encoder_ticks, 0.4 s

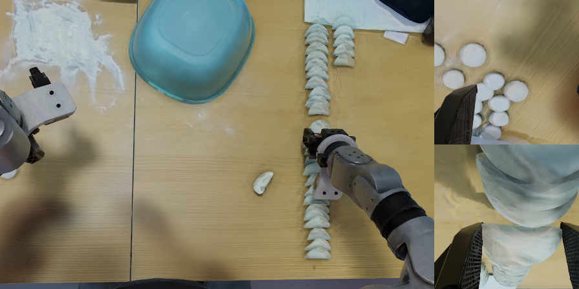R joints -56 -80 78 3 -72 -20 17, 306 -268 26, 51 0 -86, 1 100 0, 42. L joints -85 71 -74 -10 -24 76 -68, 272 205 111, 0 -2 -100, -86 -51 1, 56. Camera 135 4 865, 17 -10 -98, 0 -99 10
1415,1134,2935,2077,1233,1815,2238,42,1080,2852,1212,1935,1773,2908,1275,56

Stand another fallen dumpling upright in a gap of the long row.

1429,1160,2944,2097,1220,1831,2235,40,1080,2852,1212,1935,1773,2908,1275,57
